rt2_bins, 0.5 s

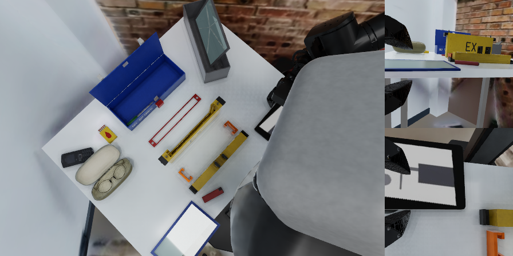R 109 -280 19, -22 24 -94, 98 7 -21, 63. L -27 267 16, 91 -38 -16, -18 -1 -98, 53. Camera 183 100 854, 13 -14 -98, -72 -69 0

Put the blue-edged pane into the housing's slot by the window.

0 128 128 128 128 128 128 81 146 130 128 128 128 127 108
